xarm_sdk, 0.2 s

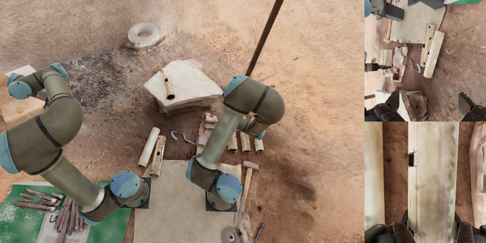R 498 -366 44, 2 1 -100, 0 100 1, 58. L 389 531 415, 0 -71 -71, -7 71 -70, 87. Camera -175 -24 1287, 50 1 -87, 3 -100 1
right.set_servo_cartesian([497.8, -365.6, 44.3, 179.6, 1.0, -180.0])
right.set_gripper_position(563)
left.set_servo_cartesian([389.4, 530.8, 414.5, -135.1, -2.7, -177.2])
left.set_gripper_position(849)

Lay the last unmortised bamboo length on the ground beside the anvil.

right.set_servo_cartesian([497.8, -365.7, 43.2, 179.7, 1.0, -179.9])
right.set_gripper_position(759)
left.set_servo_cartesian([389.6, 530.9, 414.8, -135.2, -2.7, -177.1])
left.set_gripper_position(850)
